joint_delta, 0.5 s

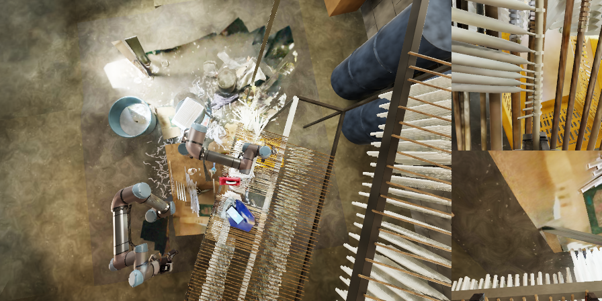R joints 44 -127 110 -95 -70 -42, 375 -411 425, 50 -2 -87, 1 100 -2, 88. L joints 99 -66 65 -104 -89 0, 698 594 326, 25 5 -97, -17 99 1, 8. Camera 410 420 1510, -3 6 -100, 91 42 0

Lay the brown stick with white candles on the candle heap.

L500500503499499500515
